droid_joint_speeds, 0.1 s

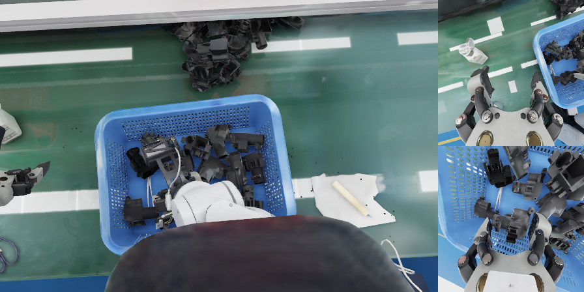R joints -63 -85 33 -104 -76 42 87, 308 94 98, 27 31 -91, 36 -91 -20, 81. L joints 70 19 -42 -129 -3 11 -7, 363 363 216, 64 -18 -75, -27 -96 0, 82. Camera 178 8 1004, 24 -1 -97, -5 -100 0

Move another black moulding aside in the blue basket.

[-0.29, 0.50, 0.06, -0.57, 0.09, -0.29, -0.19, 0.66, 0.00, 0.00, 0.00, 0.00, 0.00, 0.00, 0.00, 0.31]
